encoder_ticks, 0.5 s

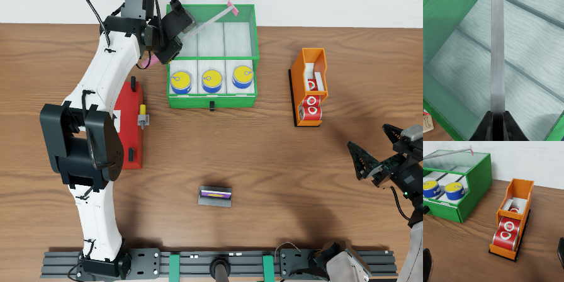R joints -48 60 36 -23 -69 -44, 268 -317 236, 86 42 -28, 44 -90 1, 94. L joints -10 129 115 -40 18 41, 564 120 157, 50 -39 -77, -76 -62 -18, 10. Camera 72 39 785, 32 -2 -95, 0 -100 3
1498,2729,2455,1788,1263,1542,94,1940,3515,3356,1593,2255,2517,10

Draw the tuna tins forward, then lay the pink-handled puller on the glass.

1498,2729,2455,1788,1263,1542,93,1935,3500,3338,1593,2241,2516,0
